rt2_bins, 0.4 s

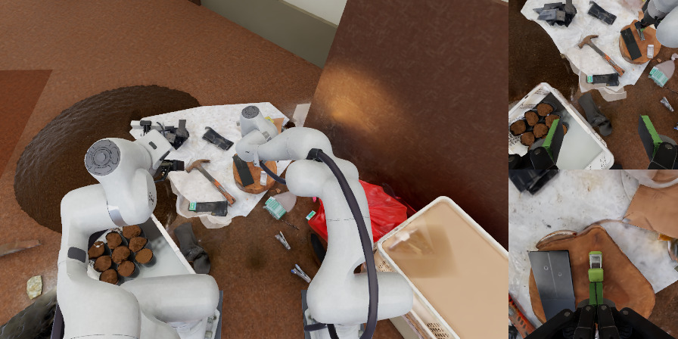R 717 34 122, 12 0 -99, 32 -95 4, 1. L 353 286 590, 48 -2 -88, -2 -100 1, 88. Camera -130 7 1369, 52 1 -86, -1 -100 -2

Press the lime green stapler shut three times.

0 130 129 115 128 128 128 255 128 128 128 128 128 128 0
